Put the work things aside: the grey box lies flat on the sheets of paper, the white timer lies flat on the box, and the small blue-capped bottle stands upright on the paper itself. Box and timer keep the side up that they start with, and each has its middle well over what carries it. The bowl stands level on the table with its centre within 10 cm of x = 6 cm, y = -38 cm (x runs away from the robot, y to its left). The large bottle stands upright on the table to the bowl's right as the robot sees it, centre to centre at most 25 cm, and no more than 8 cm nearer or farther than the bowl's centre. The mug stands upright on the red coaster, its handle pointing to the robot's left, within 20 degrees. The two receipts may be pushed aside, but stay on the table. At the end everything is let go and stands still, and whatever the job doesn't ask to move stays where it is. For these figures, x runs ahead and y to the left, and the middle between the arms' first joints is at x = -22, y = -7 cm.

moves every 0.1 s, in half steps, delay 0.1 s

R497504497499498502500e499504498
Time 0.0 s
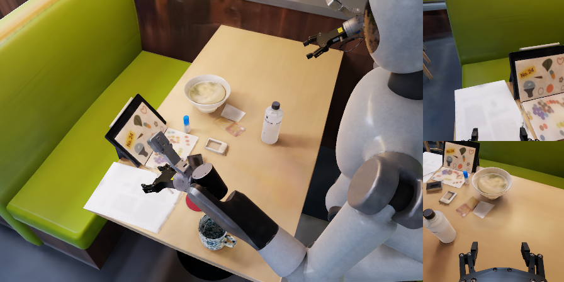C550 R587679511418557502501498600070e696656455 L455710390432557545555499584069e559700318

R492516486498494507500e496514495
R484534471495488512500e493530489
R475546453490482517500e488544487
R466552435489476522500e483554484
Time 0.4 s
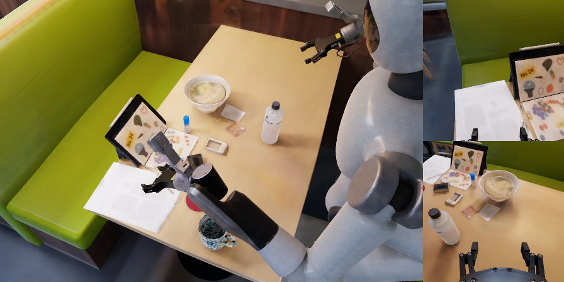C550 R584684506414552495494500600070e695660454 L455710390432557545555499584069e559700318

R459554418488472526500e478558481
R452552401489470530500e474560480
R452546393489468530500e471560479
R455536390491468527500e471556483
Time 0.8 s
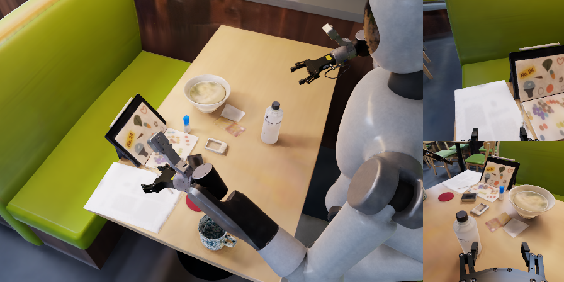C550 R576695488410534473472503596070e691671450 L455710390432557545555499584069e559700318

R461524401494472524500e471548485
R470514419495478520500e476536488
R481506451497488513500e486522494
R493502481497496505500e493508498
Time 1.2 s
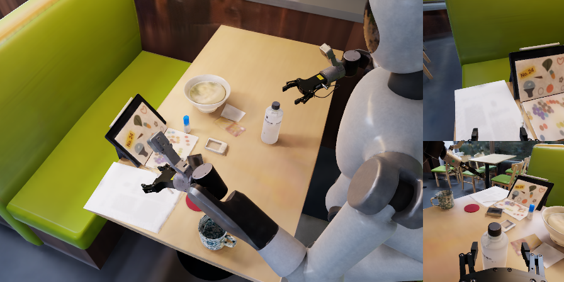C550 R569699470412519455455500589070e686679448 L455710390432557545555499584069e559700318

R499502496
hold
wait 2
R485504492500500500482
R473508485500500500482
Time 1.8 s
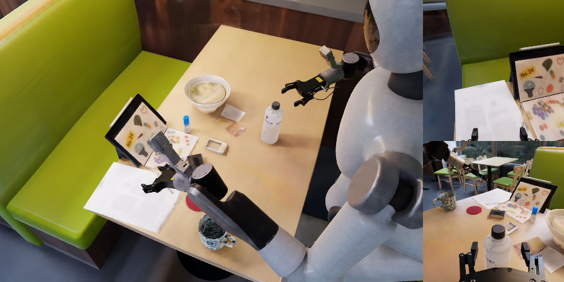C550 R568700468413518454454500589067e686680448 L455710390432557545555499584069e559700318

R461508479501498502488e495500528
R456508477e492500533
R465508476
R471504483
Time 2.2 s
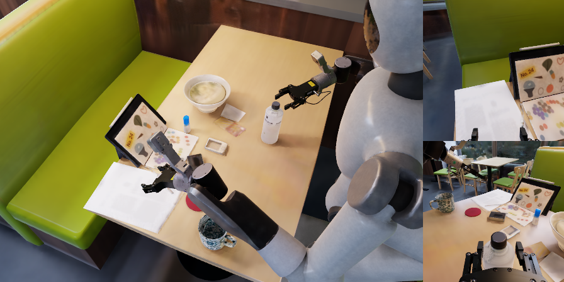C550 R560702464413517454453500589052e684681451 L455710390432557545555499584069e559700318

R474502486
R476502488
R485500492
R493498498
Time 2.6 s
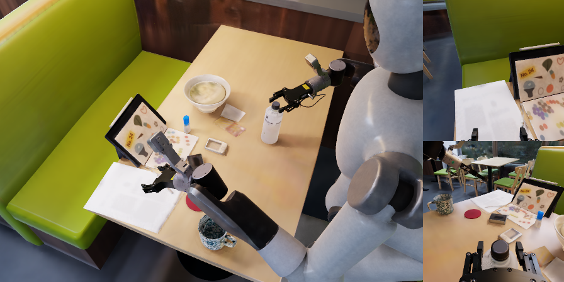C550 R556703462413517454453500588052e682684453 L455710390432557545555499584069e559700318

hold
hold
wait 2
R500500500500500500460
R500500500500500500460
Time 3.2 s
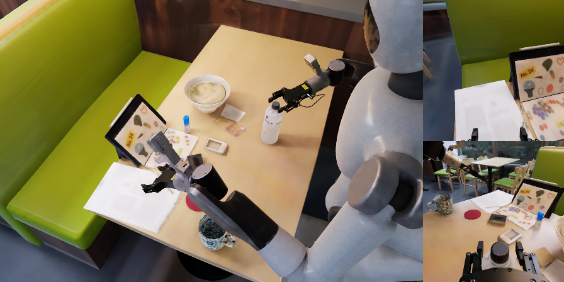C550 R555703461413517454453500588046e681684453 L455710390432557545555499584069e559700318

R500500500500500500460
R500500500500500500472
R500500500500500500472
R500500500500500500472
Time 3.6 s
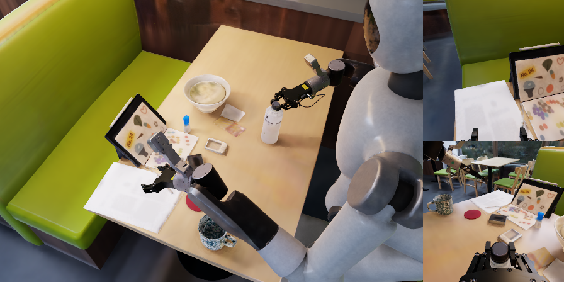C550 R555703461413517454453500588028e682684453 L455710390432557545555499584069e559700318

R500484500
R500468500
R500458500
R500460500
R500474500
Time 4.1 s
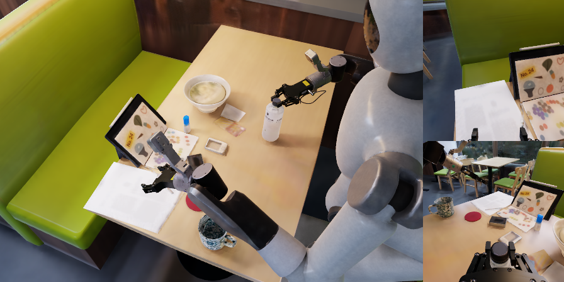C550 R555698461413518454453501588028e682683454 L455710390432557545555499584069e559700318

R500488500
R500494500
R500494500
R500494500
hold
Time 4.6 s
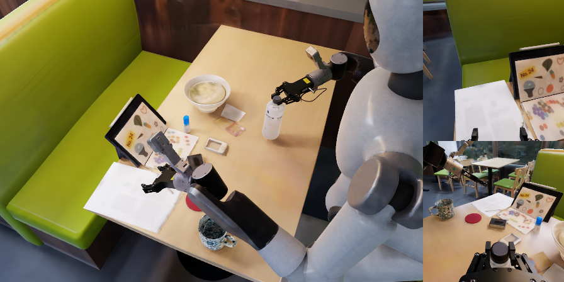C550 R555696461413518454453500588028e682683454 L455710390432557545555499584069e559700318

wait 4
R505500517500504500490
R509500533500508500490
R515502556499512498490
R519502569499514498490
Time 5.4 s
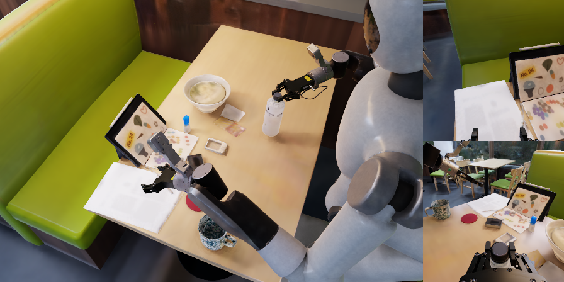C550 R556695466411517457456500590029e683682454 L455710390432557545555499584069e559700318

R522504587500518500490
R524502597500520500490
R525502601499520498490
R525500601500520500490
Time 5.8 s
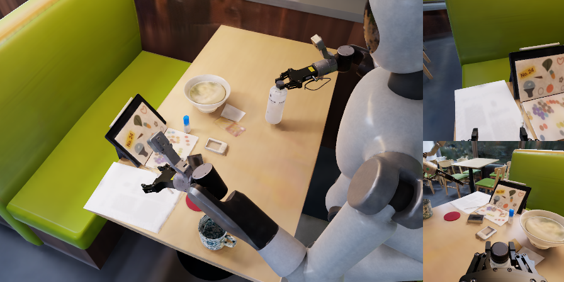C550 R561695484407517469468500595029e683682454 L455710390432557545555499584069e559700318

R523498601500520500490
R523498601500520500490
R523498601502520499490
R523498601500520500490
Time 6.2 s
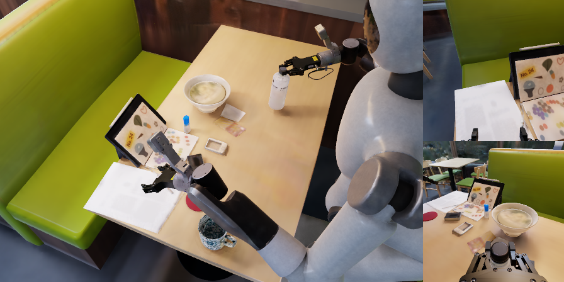C550 R566695505403518483483500598029e682682456 L455710390432557545555499584069e559700318

R524496603500520500490
R524496603500520500490
R522500596501518502490
R520506588501518502490
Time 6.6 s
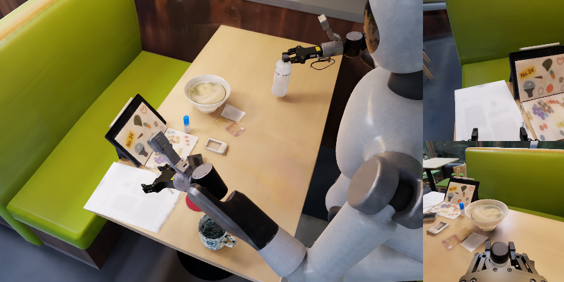C550 R571695525402518497497500600029e680683461 L455710390432557545555499584069e559700318

R511522557500512500490
R505534528
R500536508
R499528502
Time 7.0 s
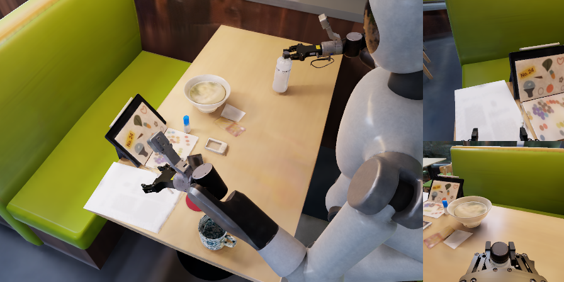C550 R573700535402518504504500600029e677684464 L455710390432557545555499584069e559700318

R498514501
R500504500
hold
hold
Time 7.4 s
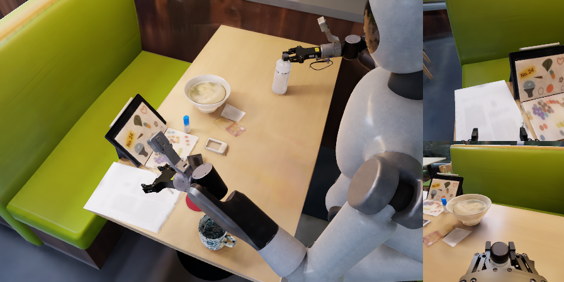C550 R573703535402518504504500600029e677684464 L455710390432557545555499584069e559700318

R500502500500500500518
R500502500500500500518
R500502500500500500515
R502504499
R502504499
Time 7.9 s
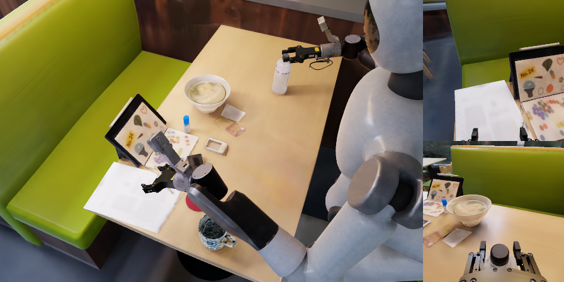C550 R573702535402517503503500600045e677684464 L455710390432557545555499584069e559700318

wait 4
R508484500
R515468500
R516450483506498498500
R514444467510496497500
